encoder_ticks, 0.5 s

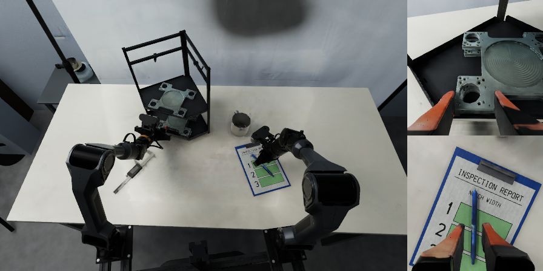R joints -6 97 -50 16 40 -51, 314 -255 69, 19 18 -96, 62 -79 -2, 23. L joints -17 115 -47 0 -28 3, 475 185 40, 80 -24 -55, -29 -96 -1, 44. Camera -102 -38 920, 52 2 -86, 2 -100 -2
1981,3151,1479,2235,2500,1465,23,1857,3361,1509,2042,1724,2077,44

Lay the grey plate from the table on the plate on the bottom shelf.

1981,3151,1479,2235,2500,1465,24,1855,3368,1508,2036,1731,2084,32
